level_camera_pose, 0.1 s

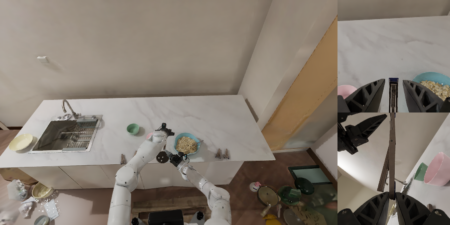R -47 1118 672, -72 -19 66, 14 90 42, 7. L -27 1029 802, 22 59 78, 97 -6 -23, 24. Camera 1250, -1 72 69, 100 2 0
R488780418428481566514590542007 L493757450522559578597494477024

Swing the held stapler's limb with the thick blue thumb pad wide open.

R488780418428481566514590542000 L493757450521558578597495477025
